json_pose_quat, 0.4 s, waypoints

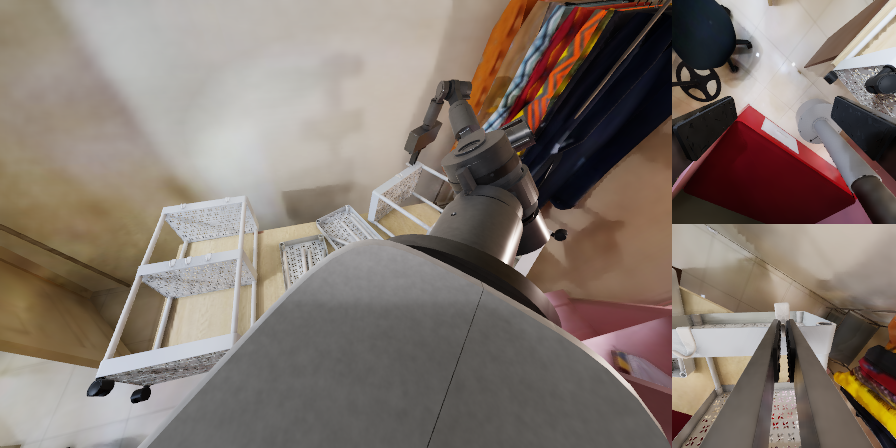R 292 -980 223, 9 -3 -100, -21 -98 1, 4. L 489 420 280, 5 -1 -100, 1 -100 1, 94. Base. Head -53 52. Camera 36 -49 843, 39 -51 -77, -80 -60 0
{"right": {"position": [0.292, -0.980, 0.223], "rotation": [0.009, 0.993, -0.106, 0.048], "gripper": 0.004}, "left": {"position": [0.489, 0.420, 0.280], "rotation": [0.006, 1.000, 0.005, 0.023], "gripper": 0.094}, "base": [0.000, 0.000, 0.000], "head": [-0.931, 0.900]}

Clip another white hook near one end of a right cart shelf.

{"right": {"position": [0.290, -0.980, 0.223], "gripper": 0.000}, "left": {"rotation": [0.006, 1.000, 0.004, 0.023]}}
